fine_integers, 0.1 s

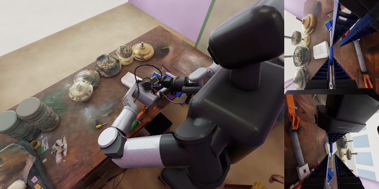R 387 -62 136, 78 42 -47, 56 -12 82, 22. L 420 -17 120, 40 -54 -74, -87 4 -50, 12. Camera 49 386 910, 37 -39 -85, -72 -69 0
38721,-6213,13593,16148,18055,13728,2198,41958,-1707,11961,18347,-22361,11260,1227

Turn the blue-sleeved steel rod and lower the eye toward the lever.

37966,-6702,13876,16145,18066,13652,2196,41675,-465,12027,18275,-22484,11587,0
